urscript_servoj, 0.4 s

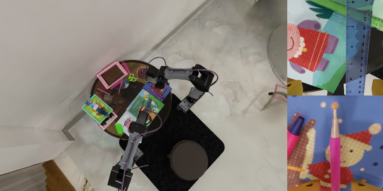R joints 22 95 52 -48 0 -11, 237 -213 16, -2 -1 -100, 54 -84 0, 22. L joints -62 79 54 -63 -1 -3, 106 116 83, 3 0 -100, -86 -52 -2, 57. Camera 70 111 1176, 16 -15 -98, -68 -73 0
servoj([0.3882, 1.6499, 0.9006, -0.8397, -0.0038, -0.1871]) # right
rq_move(193) # right
servoj([-1.0853, 1.3825, 0.9363, -1.1079, -0.0230, -0.0563]) # left
rq_move(98) # left

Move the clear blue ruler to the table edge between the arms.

servoj([0.3033, 1.5030, 1.0716, -1.1454, 0.0011, -0.2632]) # right
rq_move(190) # right
servoj([-1.1675, 1.4501, 0.9386, -1.0652, -0.0072, -0.1660]) # left
rq_move(100) # left
